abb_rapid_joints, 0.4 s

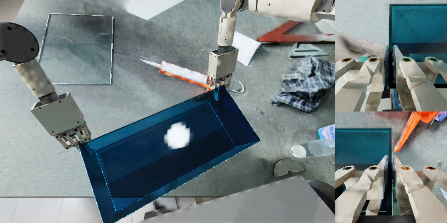R joints 17 87 125 28 -39 88 1, 484 -320 100, -44 -11 -89, 23 -97 0, 5. L joints -30 91 20 -63 -142 89 -69, 371 162 118, -60 -14 -79, 23 -97 0, 4. Base. Head -14 69. Camera 260 -15 630, 35 -17 -92, -22 -97 9
T_ROB_R: MoveAbsJ [16.5,87.5,124.9,28.0,-39.3,88.3,1.4], vmax, fine, tool0;
T_ROB_R: g_MoveTo 4.6;
T_ROB_L: MoveAbsJ [-30.2,91.3,19.7,-62.6,-142.3,88.6,-68.9], vmax, fine, tool0;
T_ROB_L: g_MoveTo 4.5;
Set_base [0.0,0.0,0.0];
Set_head [-14.2,68.7];

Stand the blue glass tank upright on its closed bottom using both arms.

T_ROB_R: MoveAbsJ [27.3,80.5,124.2,47.9,-39.1,76.0,10.1], vmax, fine, tool0;
T_ROB_R: g_MoveTo 0.3;
T_ROB_L: MoveAbsJ [-35.8,93.7,19.0,-61.7,-139.9,90.8,-67.7], vmax, fine, tool0;
T_ROB_L: g_MoveTo 0.6;
Set_base [-0.1,0.0,0.0];
Set_head [-14.2,68.6];
